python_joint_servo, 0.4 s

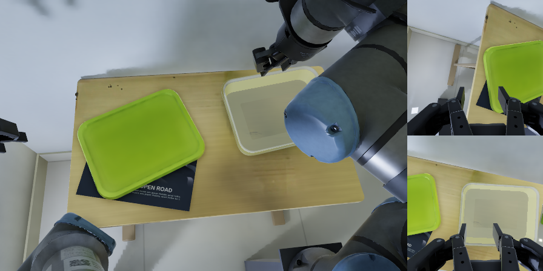R joints -55 -71 -117 -68 84 22, 427 -204 273, 25 3 -97, 20 -98 2, 42. L joints -39 -61 -135 -78 67 36, 342 350 176, 27 -30 -91, 20 -91 36, 52. Camera 82 4 753, 39 -9 -92, -10 -99 5
right.servo_j([-0.959, -1.246, -2.050, -1.185, 1.459, 0.378])
right.gripper.move(0.042)
left.servo_j([-0.680, -1.067, -2.365, -1.354, 1.164, 0.634])
left.gripper.move(0.052)

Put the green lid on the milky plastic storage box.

right.servo_j([-0.877, -1.541, -1.993, -1.087, 1.525, 0.361])
right.gripper.move(0.011)
left.servo_j([-0.618, -1.327, -2.512, -1.158, 1.134, 0.618])
left.gripper.move(0.034)
